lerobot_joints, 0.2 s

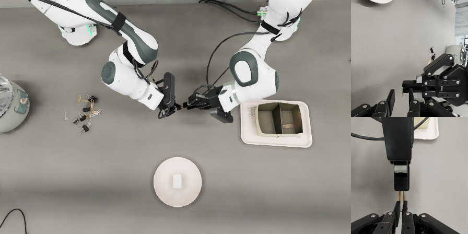R joints 14 33 32 -113 33 162 -80, 471 8 135, 0 57 -82, 100 0 0, 9. L joints -22 24 -13 -120 -90 142 44, 471 51 152, 0 -82 -58, 0 -58 82, 27. Camera 835 42 1035, -34 -4 -94, -1 100 -4
{"right_j1.pos": 13.8, "right_j2.pos": 33.0, "right_j3.pos": 32.2, "right_j4.pos": -113.0, "right_j5.pos": 32.7, "right_j6.pos": 162.5, "right_j7.pos": -79.8, "right_grip.pos": 10, "left_j1.pos": -22.4, "left_j2.pos": 24.3, "left_j3.pos": -13.4, "left_j4.pos": -120.0, "left_j5.pos": -89.5, "left_j6.pos": 141.9, "left_j7.pos": 43.7, "left_grip.pos": 30}

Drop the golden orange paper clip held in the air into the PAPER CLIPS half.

{"right_j1.pos": 13.8, "right_j2.pos": 33.0, "right_j3.pos": 32.2, "right_j4.pos": -113.0, "right_j5.pos": 32.7, "right_j6.pos": 162.5, "right_j7.pos": -79.8, "right_grip.pos": 0, "left_j1.pos": -22.7, "left_j2.pos": 24.9, "left_j3.pos": -13.7, "left_j4.pos": -119.5, "left_j5.pos": -90.0, "left_j6.pos": 142.4, "left_j7.pos": 44.0, "left_grip.pos": 29}
